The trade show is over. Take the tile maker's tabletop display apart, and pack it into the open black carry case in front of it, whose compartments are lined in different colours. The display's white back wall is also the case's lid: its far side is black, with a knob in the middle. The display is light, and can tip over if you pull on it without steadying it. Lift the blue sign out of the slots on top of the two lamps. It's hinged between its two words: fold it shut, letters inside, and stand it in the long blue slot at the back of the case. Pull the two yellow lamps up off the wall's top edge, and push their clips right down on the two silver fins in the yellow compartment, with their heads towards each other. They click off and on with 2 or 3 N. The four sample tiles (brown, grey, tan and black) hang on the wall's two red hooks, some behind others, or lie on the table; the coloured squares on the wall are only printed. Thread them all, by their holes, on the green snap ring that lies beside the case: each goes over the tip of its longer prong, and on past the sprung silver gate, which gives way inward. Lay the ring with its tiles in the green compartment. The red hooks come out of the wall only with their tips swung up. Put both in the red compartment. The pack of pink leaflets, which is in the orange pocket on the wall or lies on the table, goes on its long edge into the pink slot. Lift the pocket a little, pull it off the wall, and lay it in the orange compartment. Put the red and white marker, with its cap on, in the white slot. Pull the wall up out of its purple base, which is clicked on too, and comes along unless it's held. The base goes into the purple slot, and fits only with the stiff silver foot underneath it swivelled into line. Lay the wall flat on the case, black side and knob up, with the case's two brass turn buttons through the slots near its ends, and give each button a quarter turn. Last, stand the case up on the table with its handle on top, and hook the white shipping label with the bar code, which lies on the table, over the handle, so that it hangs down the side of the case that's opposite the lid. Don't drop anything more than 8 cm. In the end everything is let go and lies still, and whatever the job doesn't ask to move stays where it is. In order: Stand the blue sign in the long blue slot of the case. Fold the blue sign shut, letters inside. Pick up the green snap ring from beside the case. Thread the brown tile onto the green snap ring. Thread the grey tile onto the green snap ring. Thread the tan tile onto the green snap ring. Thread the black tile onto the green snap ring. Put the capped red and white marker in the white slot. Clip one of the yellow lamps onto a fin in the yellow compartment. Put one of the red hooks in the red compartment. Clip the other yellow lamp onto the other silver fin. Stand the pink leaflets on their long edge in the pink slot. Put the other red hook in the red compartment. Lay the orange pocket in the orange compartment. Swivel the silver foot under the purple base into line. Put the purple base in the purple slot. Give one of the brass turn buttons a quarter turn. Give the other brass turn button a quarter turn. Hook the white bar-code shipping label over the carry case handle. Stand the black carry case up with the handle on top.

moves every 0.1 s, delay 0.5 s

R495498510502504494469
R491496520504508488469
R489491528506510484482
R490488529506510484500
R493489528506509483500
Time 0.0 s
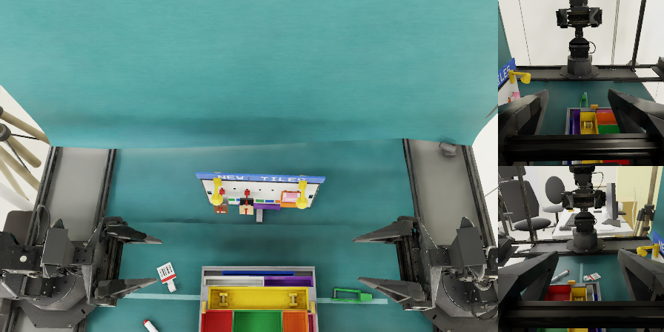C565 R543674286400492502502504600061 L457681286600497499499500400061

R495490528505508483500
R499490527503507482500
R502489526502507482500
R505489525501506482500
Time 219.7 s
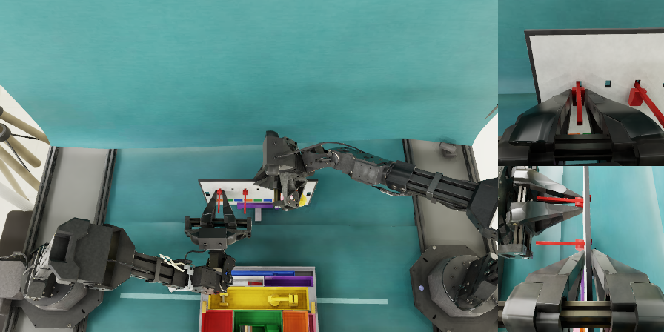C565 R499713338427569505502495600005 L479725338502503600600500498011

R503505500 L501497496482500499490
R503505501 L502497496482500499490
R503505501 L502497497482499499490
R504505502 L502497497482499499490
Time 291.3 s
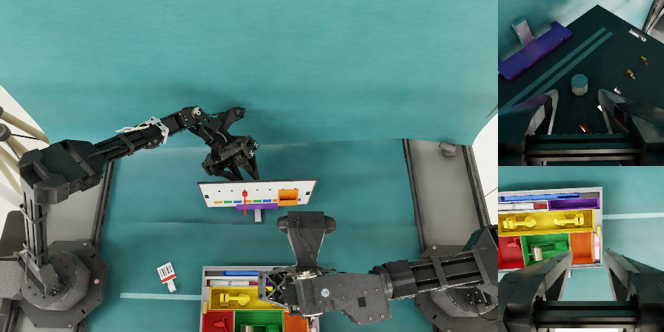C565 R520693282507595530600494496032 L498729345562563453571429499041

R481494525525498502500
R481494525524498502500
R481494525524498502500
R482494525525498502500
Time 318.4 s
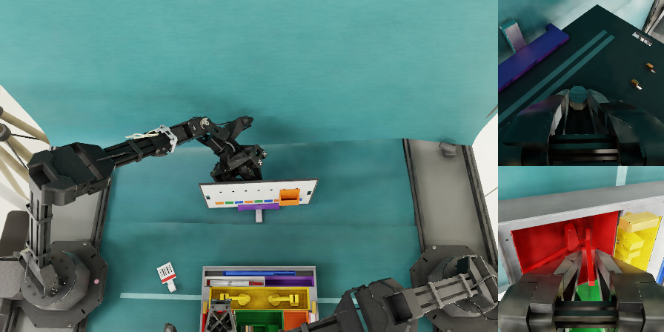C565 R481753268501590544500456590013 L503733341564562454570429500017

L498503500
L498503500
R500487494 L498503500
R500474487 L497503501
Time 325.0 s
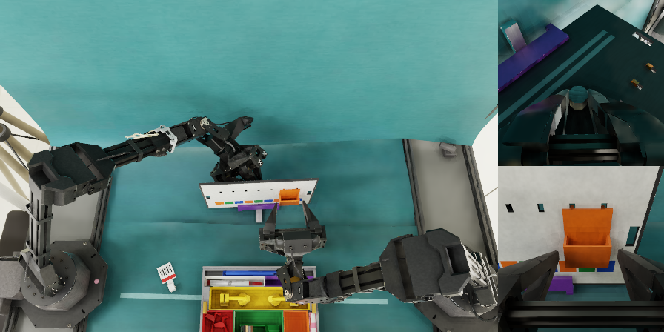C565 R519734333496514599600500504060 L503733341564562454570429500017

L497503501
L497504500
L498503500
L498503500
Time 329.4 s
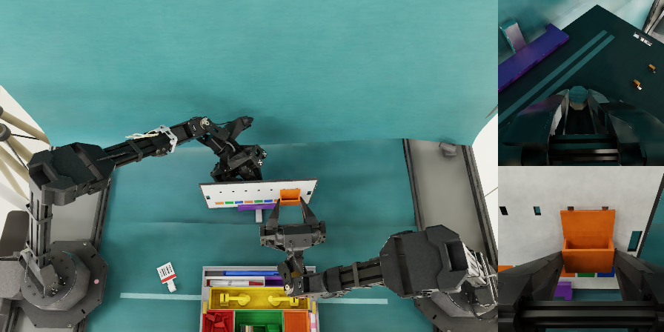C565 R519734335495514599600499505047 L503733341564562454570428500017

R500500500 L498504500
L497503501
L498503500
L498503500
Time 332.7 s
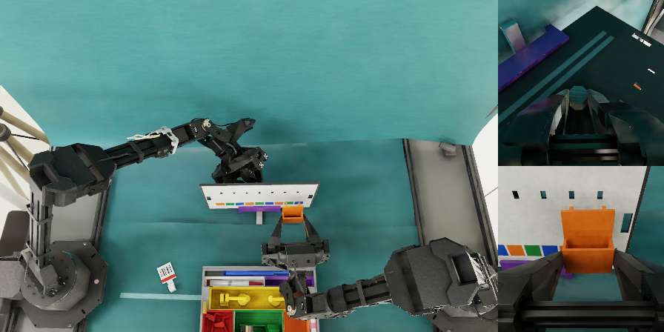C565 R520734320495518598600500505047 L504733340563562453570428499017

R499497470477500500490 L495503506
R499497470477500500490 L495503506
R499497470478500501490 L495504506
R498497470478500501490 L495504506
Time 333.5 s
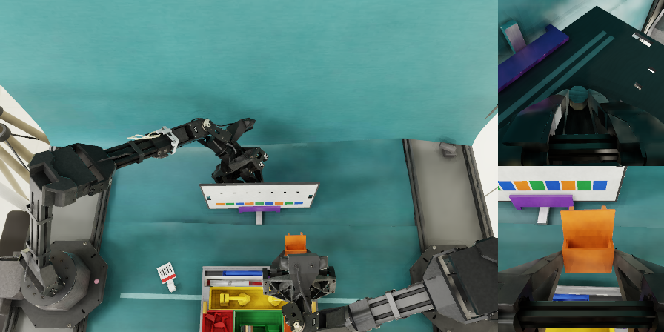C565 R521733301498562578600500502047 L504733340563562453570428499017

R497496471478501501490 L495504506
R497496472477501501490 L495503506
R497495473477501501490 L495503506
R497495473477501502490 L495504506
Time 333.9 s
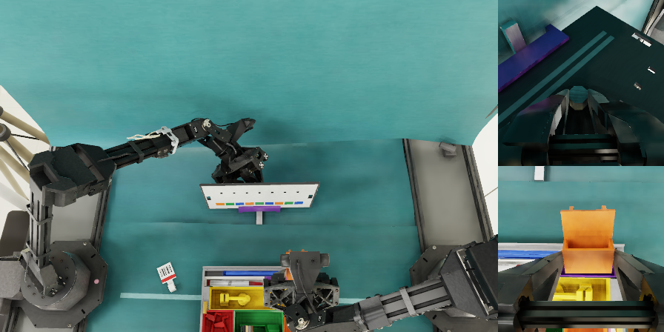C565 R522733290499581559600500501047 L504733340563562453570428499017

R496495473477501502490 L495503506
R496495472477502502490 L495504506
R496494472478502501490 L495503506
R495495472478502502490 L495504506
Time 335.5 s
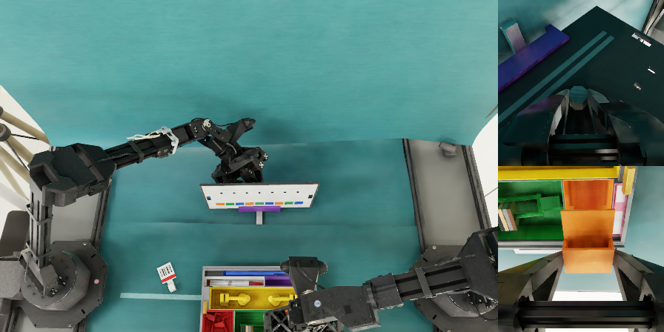C565 R522733259498599487600502499047 L504733340563562453570428499017

R501508503 L495504506
R501507503 L495504506
R501507503 L495503506
R501507503 L495503506
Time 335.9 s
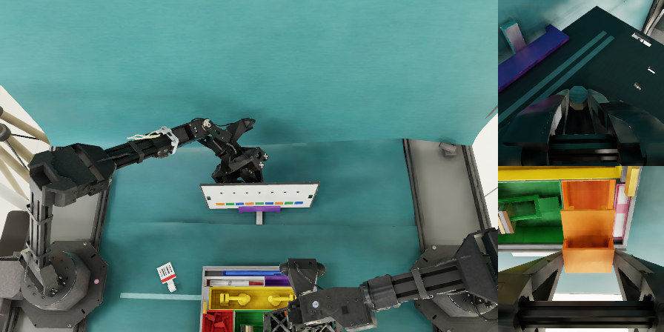C565 R521735259498599487600502498047 L504733340563562453570428499017

R500505503 L495503506
R500503502 L495503506
L495503506
L495503506
L496504505
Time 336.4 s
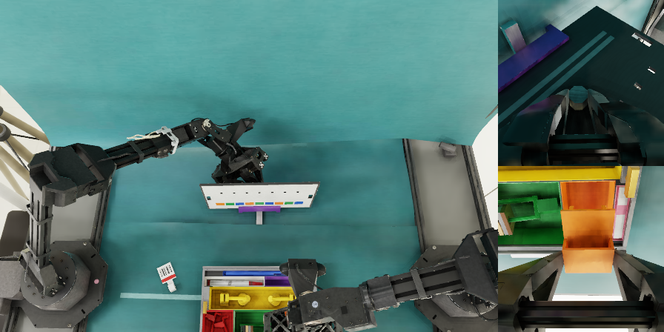C565 R522737259499599487600501498047 L504733340563562453570428499017

L495503506
L495503506
R499505500 L495503506
R498509500 L495503505
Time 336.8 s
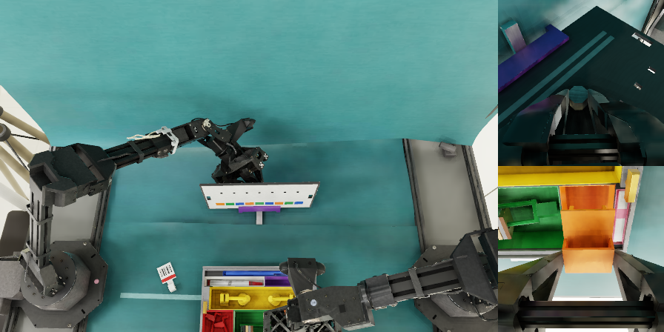C565 R522737260499599486600501498047 L504733340563562453570428499017

R499513500 L495503506
R499514500 L495503506
R500512500 L495504506
R500509500 L495503506
R500508500 L495503505
R500508500 L495503506
R500509500 L495504506
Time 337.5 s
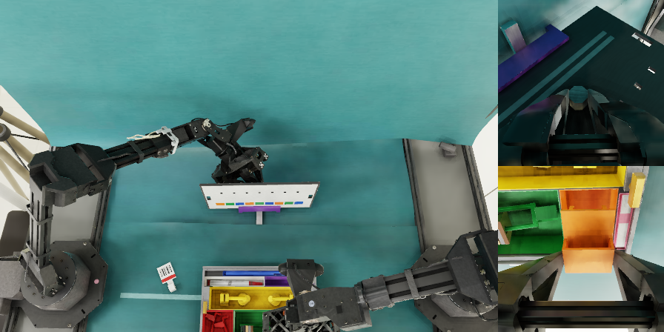C565 R521741260499599487600501498047 L504733340563562453570428499017

R500506500 L495503505
R500505500 L495503506
R500504500 L495503506
R501503500 L495503506
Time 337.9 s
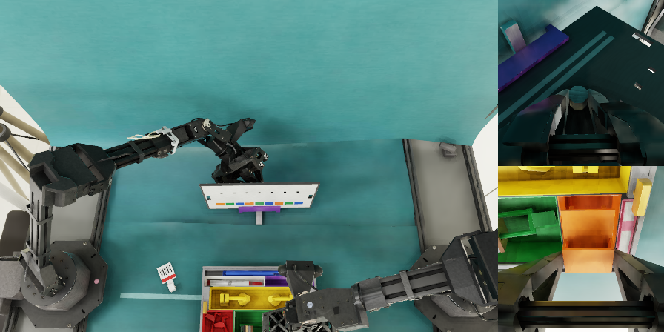C565 R521744260499599487600501498047 L504733340563562453570428499017

L495503505
L495503506
L495503506
L495504506
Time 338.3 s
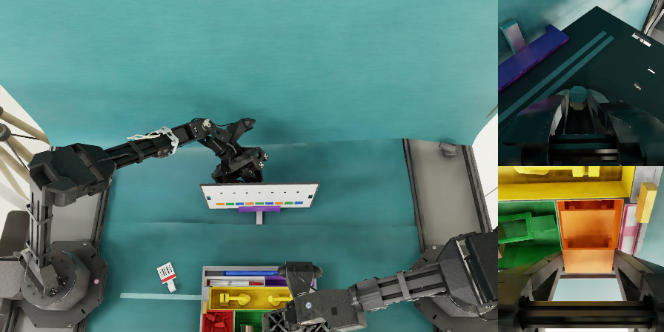C565 R521747260499599487600501498047 L504733340563562453570428499017

L495503505
L495503506
L495503506
R499499500499499500514 L495503506
R500500500499499500510 L495504506
R499499501500500500506 L495503506
L495503506
L495503506
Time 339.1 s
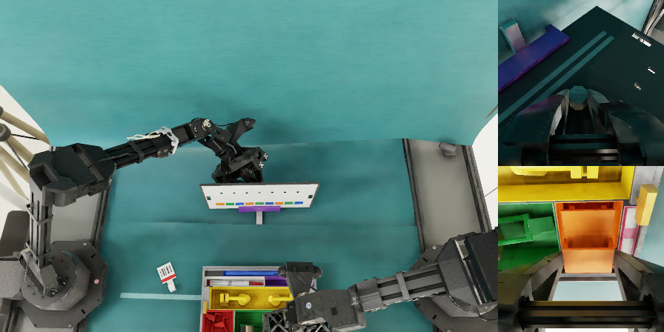C565 R521747260499599486600501498047 L504733340563562453570428499017

L495503506
L496504505
L495504506
R500481500 L495504506
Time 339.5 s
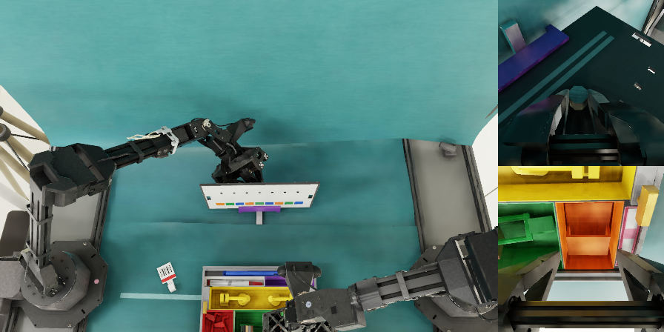C565 R521747260499599486600501499057 L504733340563562453570428499017

R500461499 L495504506
R495458504501493503460 L495504506
R490464509502485506460 L495504506
R488478513503480506460 L495503506
R488485515503479506477 L495504506
R488489514503479505493 L495504506
R488491515504479505500 L495504506
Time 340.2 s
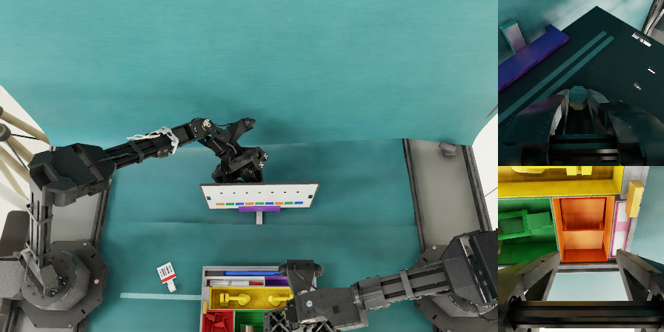C565 R522740260502599487600498501043 L504733340563562453570428499017

R488492515504478504500 L495503506
R489494515504478504500 L495503506
R489495516504479503500 L495503505
R488495516504479503500 L495503505
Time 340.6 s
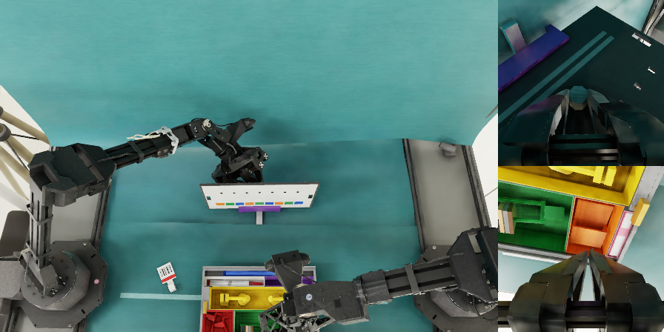C565 R519736265500600490596503527000 L504733340563562453570428499017

R489494516504478503500 L495503506
R489494516505478503500 L495503506
R489494517505479502500 L495503506
R489494516505479502500 L496504505
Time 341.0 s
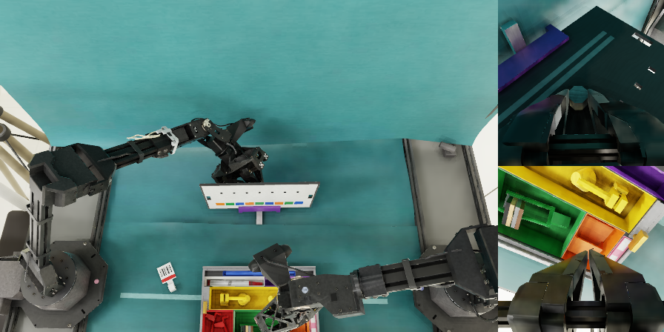C565 R517734270498600494585504552000 L504733340563562453570428499017

R490494517504479502500 L495503506
R490494517504478502500 L495503506
R490493517505478501500 L495503506
R490493517505478501500 L495503506
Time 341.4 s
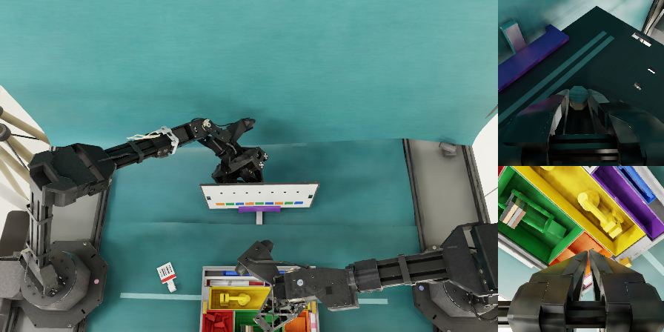C565 R514733275498600499568502574000 L504733340563562453570428499017

R490494517505479501500 L495504506
R490493517505479500500 L495503506
R490493517505479500500 L495503506
R490493517505479500500 L495503505
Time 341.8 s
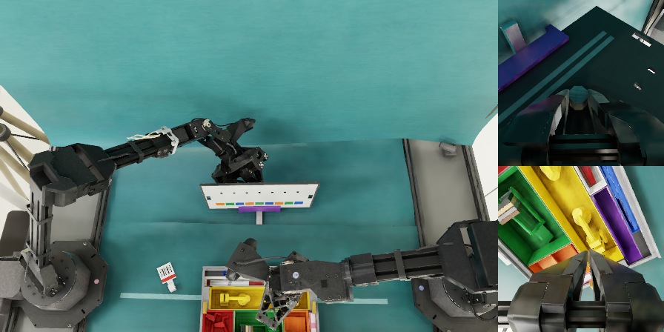C565 R512733281498600503545498589000 L504733340563562453570428499017

R490494517505478500500 L495503506
R489495517505478500500 L495503506
R488498517505479499500 L495503506
R488499517505479499500 L495504506
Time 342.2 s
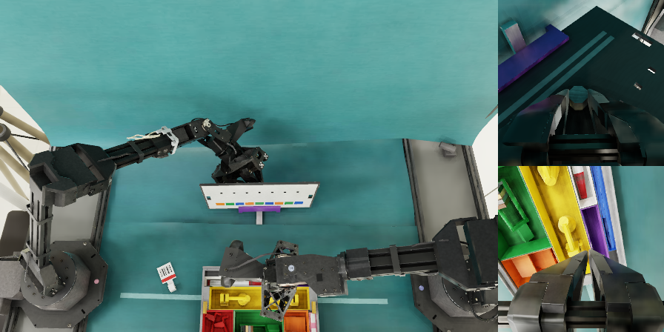C565 R510732287498600508519493598000 L504733340563562453570428499017

R488500516505479498500 L495503506
R487501516505479498500 L495503505
R487502516505479498500 L495503506
R488501517504479498500 L495503506
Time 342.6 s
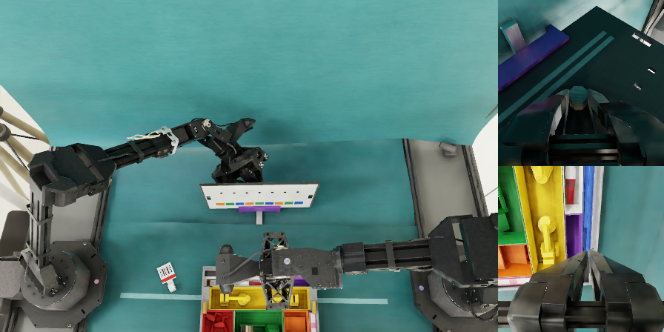C565 R508732292498599513491487599000 L504733340563562453570428499017

R488501517504479498500 L495503505
R488500517505480498500 L495503505
R488501516505480497500 L495503505
R488501516505479497500 L495503506
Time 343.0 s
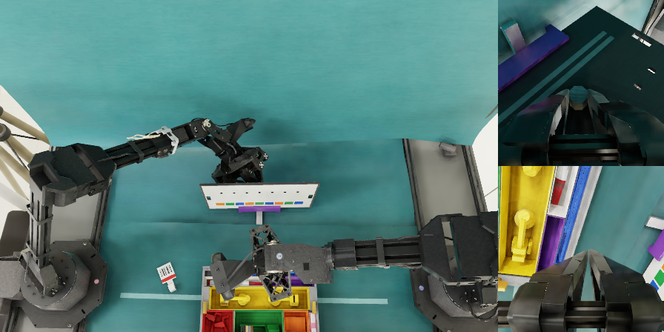C565 R505734298498598518464483592000 L504733340563562453570428499017

R488501516504479497500 L495503506
R488500517504480497500 L495504505
R489501517505480496500 L495503505
R489501516505479496500 L495503505
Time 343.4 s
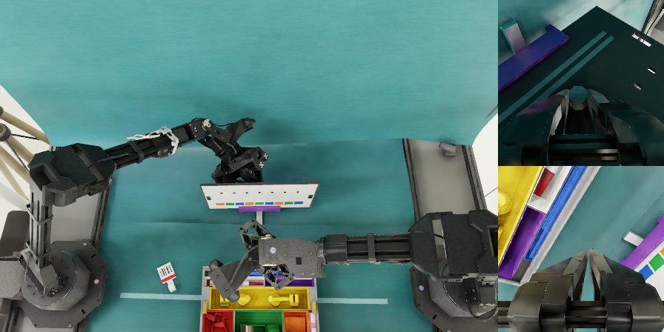C565 R503736304499598522440481578000 L504733340563562453570428499017

R489501516504479495500 L495503505
R489500517504480495500 L495503506
R491501518504480495500 L495503505
R490500518505480495500 L495504506
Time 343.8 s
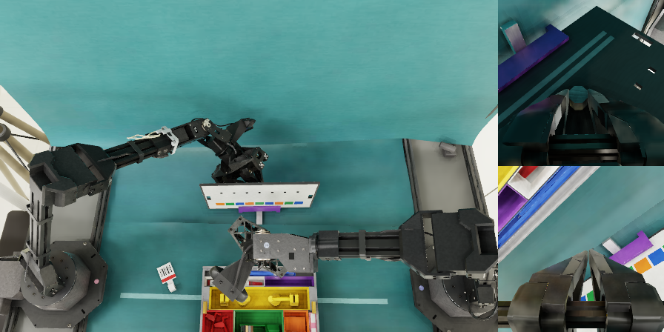C565 R501738309499596526421483558000 L504733340563562453570428499017

R490501517505480495500 L495503506
R491500517504480495500 L495503505
R491503517504480494500 L495504506
R491505518504481494500 L495503506
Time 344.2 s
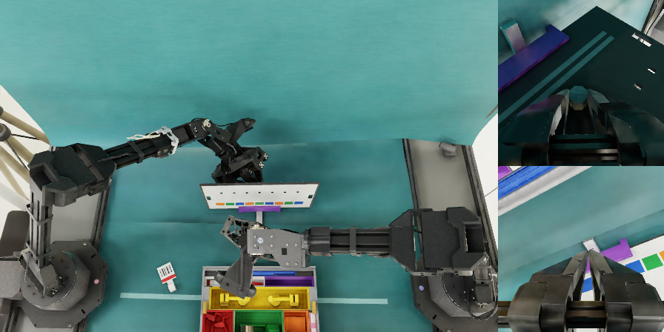C565 R498740315500595530407489535000 L504733340563562453570428499017

R493503513503488497500 L495503506
R494504510502494500500 L495503506
R495505506 L495503505
R496507505 L495503505
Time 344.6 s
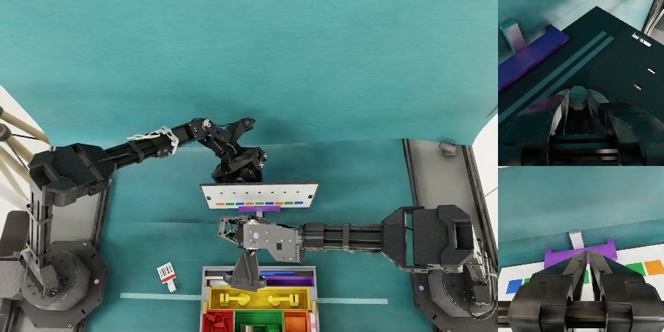C565 R497743321500594535400496509000 L504733340563562453570428499017

R498506505 L495503506
R499506504 L495503505
R499505504 L495503506
R499505504 L495503506
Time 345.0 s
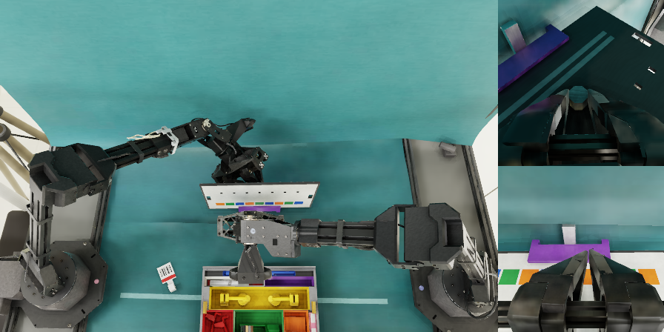C565 R495746324499593537400500499000 L504733340563562453570428499017

R500506504 L495503505
R500503503 L495503505
L495503505
L495503505
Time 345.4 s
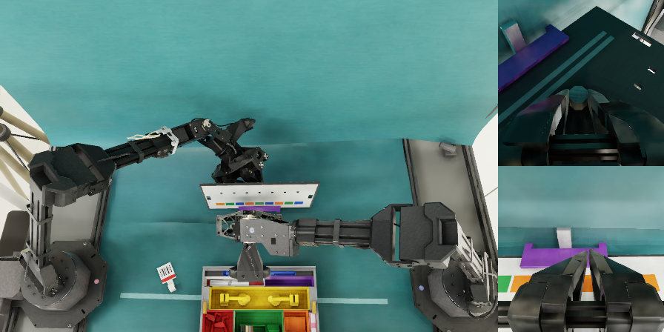C565 R495749326498593537400499498000 L504733340563562453570428499017

L495503505
L495503506
L495503505
L495503505
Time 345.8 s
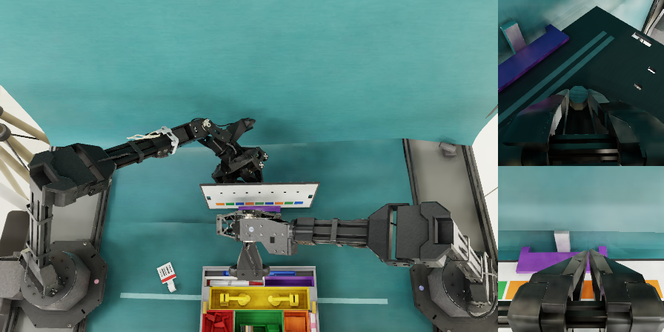C565 R494751327498593537400499498000 L504733340563562453570428499017

L495503506
L495503506
L495503506
R500498500 L495503505
L495504506
R499498500 L496504505
R499498500 L495503505
L495504506
L495503506
R499498500 L495503506
L495504506
L495503505
L495504505
L495503505
L495503506
L495503505
R500506504 L495503505
R499512507500501500500 L495503505
R500518510500502500500 L495503505
R501523511500503499500 L495503505
R500521508 L495503505
R500517506 L495503506
R499512504 L495503505
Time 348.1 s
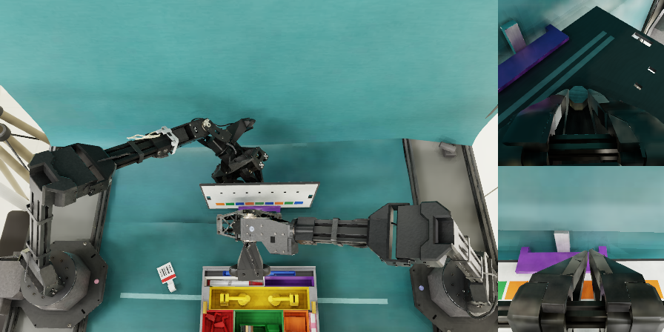C565 R494751327497593537400498498000 L504733340563562453570428499017

R499510502 L495503505
R499508502 L495503506
R499507502 L495503505
R499508501 L495503506
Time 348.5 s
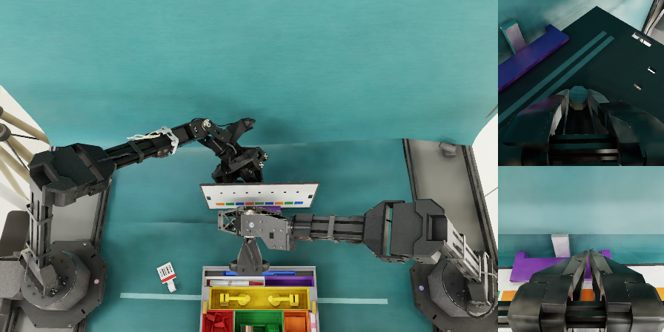C565 R495755330498593537400498500000 L504733340563562453570428499017

R499508501 L495503505
R499505501 L495503506
R499502500 L495503506
R505501496 L495503506
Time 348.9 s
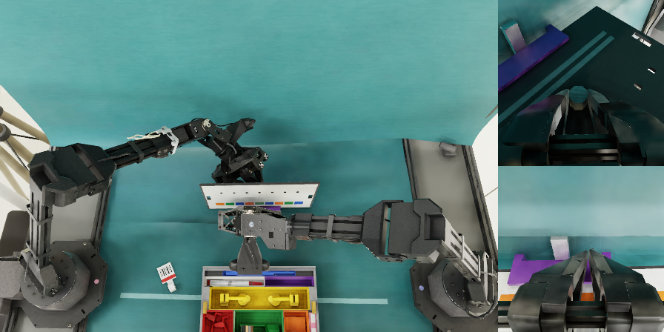C565 R495756331498593537400498500000 L504733340563562453570428499017

R512502492 L495503505
R518501491 L495503506
R519496491 L495503505
R520495493 L495504506
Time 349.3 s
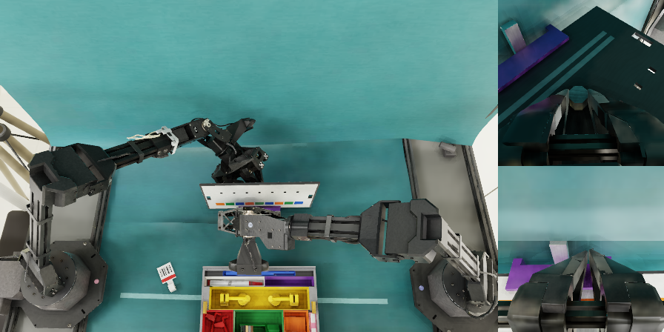C565 R494757331499593537400499500000 L504733340563562453570428499017

R522496495 L495503505
R521498499 L495504505
R522500503 L495504504
R521500509 L495504504
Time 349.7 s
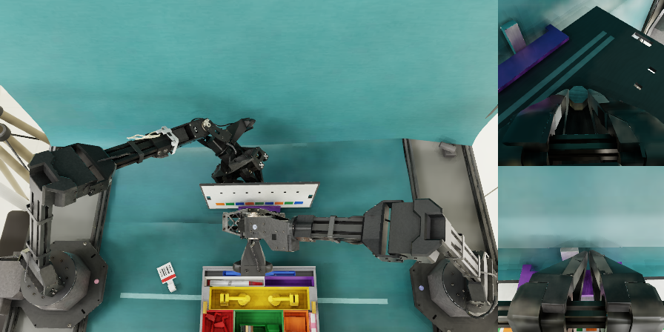C565 R499759330499593537400498501000 L504733340563562453570428499017

R520501514 L495504504
R518502517 L495504503
R517503520 L496504504
R516504518499502498500 L496504504
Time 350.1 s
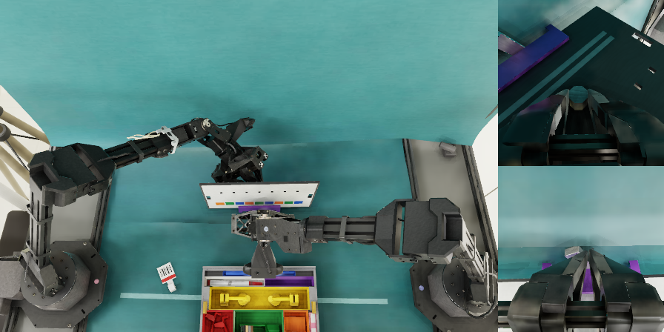C565 R503757329497593537400497499000 L503733340563562453570428499017

R513504512 L496504503
R510503503 L495504503
R510504503 L496503503
R507492494 L496504503
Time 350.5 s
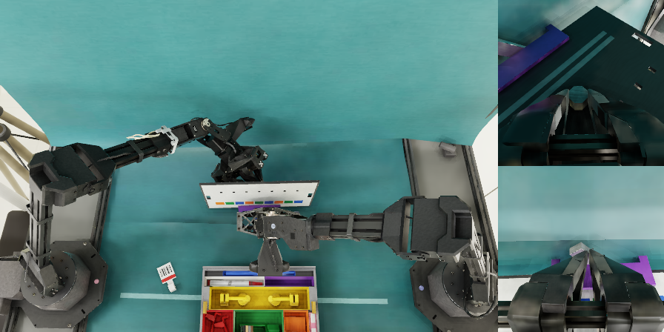C565 R506757332496593537400496499000 L503733340563562454570428499017

R502480486 L496504503
R504467476501503499514 L496504503
R503458469502505502514 L496504503
R515454466504510505510 L496504503
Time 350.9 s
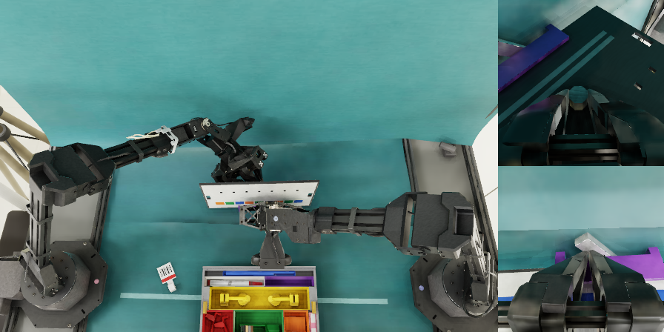C565 R507757334496593537400496500000 L503733340563562454570428499017

R531456466505515505500 L496504503
R542459471506518506500 L496504503
R545461474507518506500 L496504503
R542468478507516506500 L496504503
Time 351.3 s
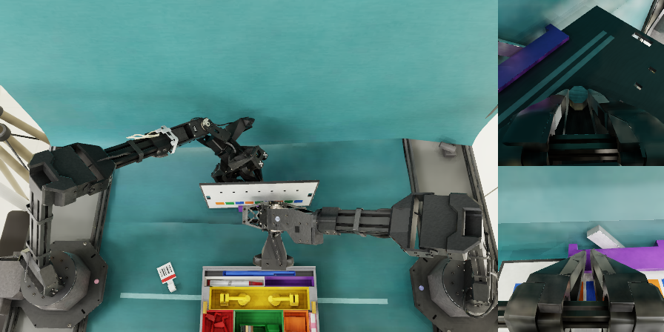C565 R510749330500593538400498506012 L503733340563562454570428499017

R539474482507514505500 L496504503
R533480485506511504500 L496504503
R533482487506511505500 L496504503
R535483488506511506500 L496504503
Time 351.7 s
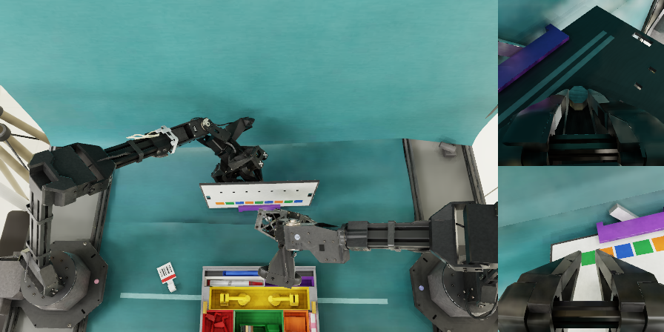C565 R522734321503590544405489529013 L503733340563562454570428499017

R532486490506510505500 L496504503
R522490492506511506500 L496504503
R515492495507514508500 L496504503
R494500500507515510500 L496504503
